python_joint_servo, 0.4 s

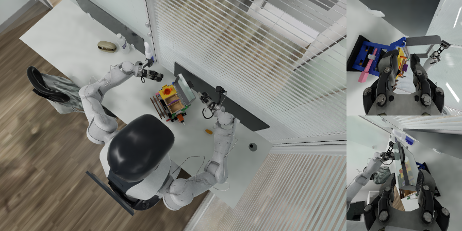R joints -30 -60 45 -76 16 -1 55, 542 -7 313, 25 91 -32, 45 -40 -80, 47. L joints 56 -30 -51 -72 -55 -7 -52, 504 309 212, 54 -78 -31, 19 -24 95, 24. Camera 139 -96 1312, 17 13 -98, 63 -77 1
right.servo_j([-0.523, -1.055, 0.787, -1.333, 0.278, -0.012, 0.964])
right.gripper.move(0.047)
left.servo_j([0.975, -0.521, -0.882, -1.252, -0.954, -0.119, -0.912])
left.gripper.move(0.024)

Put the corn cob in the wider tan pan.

right.servo_j([-0.356, -1.023, 0.730, -1.273, 0.160, 0.026, 1.230])
right.gripper.move(0.048)
